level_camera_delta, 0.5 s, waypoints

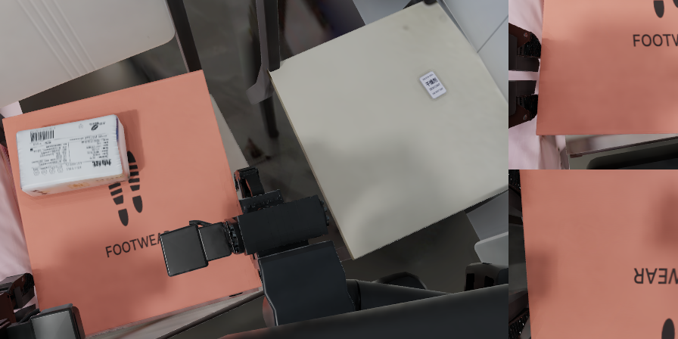R -2 883 124, -12 99 12, -26 -15 95, 82. L -305 857 20, 2 96 30, 21 28 -93, 10. Camera 992, 0 97 23, 100 0 0

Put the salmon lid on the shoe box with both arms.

R486500495494497501500 L525504505495504494499
